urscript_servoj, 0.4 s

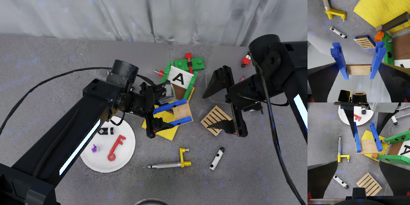R joints 2 120 108 -82 -33 91, 385 -141 226, -11 55 -83, 99 3 -11, 81. L joints -22 128 94 -38 48 47, 395 -44 149, -9 -77 -63, 95 11 -28, 70. Camera 235 0 768, 31 -1 -95, -2 -100 0
servoj([0.0316, 2.0873, 1.8833, -1.4361, -0.5839, 1.5796]) # right
rq_move(8) # right
servoj([-0.3799, 2.2303, 1.6439, -0.6561, 0.8350, 0.8124]) # left
rq_move(41) # left

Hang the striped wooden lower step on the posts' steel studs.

servoj([0.0664, 2.1526, 1.8687, -1.4296, -0.6239, 1.7098]) # right
rq_move(4) # right
servoj([-0.4282, 2.2359, 1.6567, -0.6871, 0.9521, 0.9220]) # left
rq_move(167) # left
